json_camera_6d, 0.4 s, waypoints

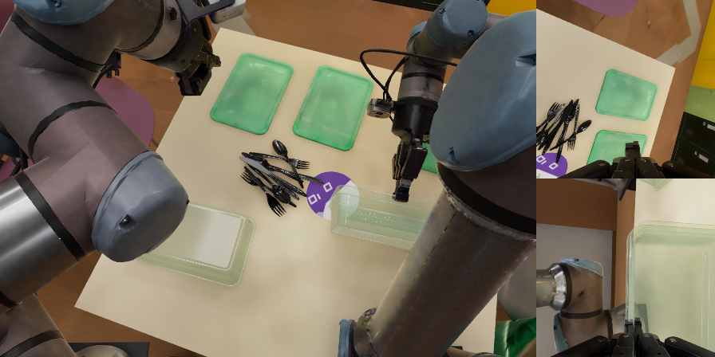R 245 30 673, -21 98 -8, 7 10 99, 3. L -87 -181 561, 23 -9 97, 1 -100 -10, 0. Camera 769, 0 -42 -91
{"right": {"position": [0.245, 0.030, 0.673], "rotation": [-0.976, -0.198, 0.089, 0.071, 0.096, 0.993], "gripper": 0.003}, "left": {"position": [-0.087, -0.181, 0.561], "rotation": [-0.974, -0.035, 0.224, 0.013, -0.995, -0.098], "gripper": 0.000}}

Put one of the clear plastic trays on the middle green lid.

{"right": {"position": [0.245, 0.030, 0.673], "rotation": [-0.976, -0.200, 0.090, 0.072, 0.097, 0.993], "gripper": 0.000}, "left": {"position": [0.064, -0.119, 0.605], "rotation": [-0.691, -0.696, 0.196, 0.642, -0.715, -0.275], "gripper": 0.000}}
